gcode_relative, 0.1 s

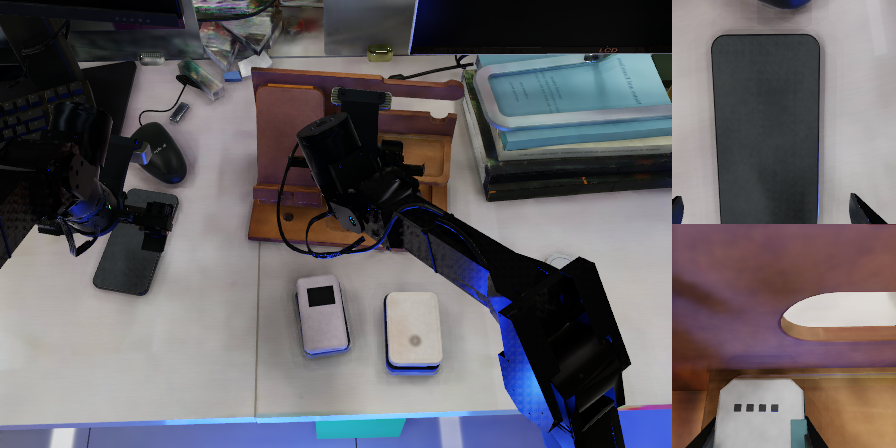R 532 -64 90, 80 -10 -59, -12 -99 0, 43. L 424 247 69, 26 -5 -97, -21 -98 0, 87. Camera -14 -13 854, 49 -2 -87, -3 -100 1

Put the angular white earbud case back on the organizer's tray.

T1 G91 G1 X0.2 Y-0.1 Z0.5 A0.0 B0.0 C0.0 S27.5
T2 G91 G1 X0.0 Y0.0 Z0.0 A0.0 B0.0 C0.0 S87.8
